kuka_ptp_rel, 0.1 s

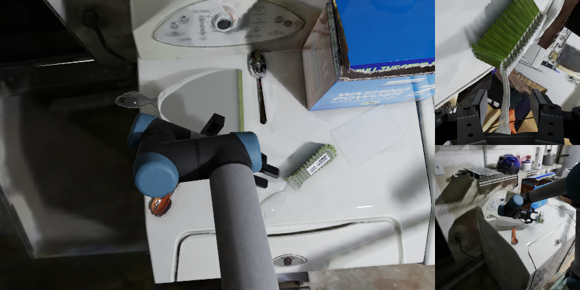R joints -175 -71 105 -73 -148 26, 429 -41 89, -35 -88 -32, 36 -44 82, 42. Camera 378 64 928, 15 0 -99, -6 -100 0

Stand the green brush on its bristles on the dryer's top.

PTP_REL {A1 0.62, A2 0.30, A3 -1.99, A4 2.26, A5 0.49, A6 0.68}
GRIP(42.7)
